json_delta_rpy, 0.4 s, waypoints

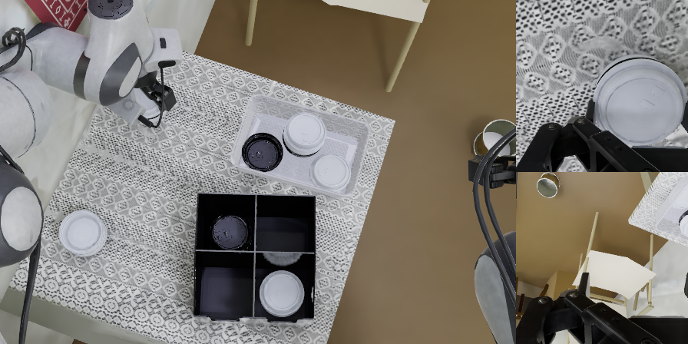R 351 -356 392, 48 0 -88, -3 100 -2, 88. L 642 198 30, 0 0 -100, 64 77 0, 79. Camera 76 5 1221, 31 -2 -95, -5 -100 0

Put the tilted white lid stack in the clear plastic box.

{"left": {"position": {"x": -8.5, "y": -17.2, "z": 40.5}, "rotation": {"roll": 0.0, "pitch": -0.1, "yaw": -1.8}, "grip": 0.70}}
